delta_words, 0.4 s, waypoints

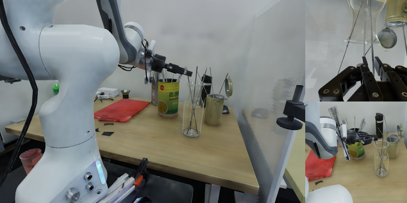R 158 99 702, 95 31 -10, 7 11 99, 21. Camera 386, 0 31 95, 100 0 0

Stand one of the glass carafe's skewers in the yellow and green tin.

R right 2 up 6 away 4 tipaway 0 close 20
